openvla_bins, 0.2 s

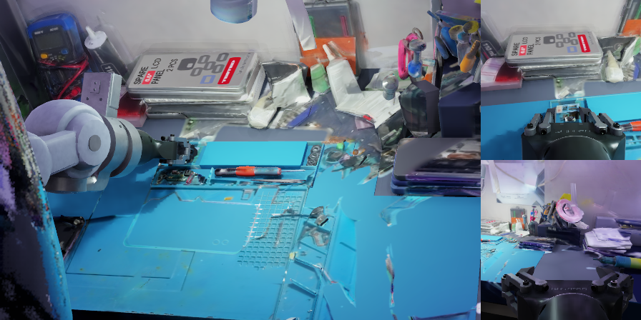R 319 151 842, 14 -47 87, 97 -13 -22, 102. L -85 -14 1320, 39 2 92, 92 7 -39, 40. Camera 852, -23 -71 -66

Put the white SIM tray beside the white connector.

128 128 128 128 128 128 255 128 128 128 128 128 128 81
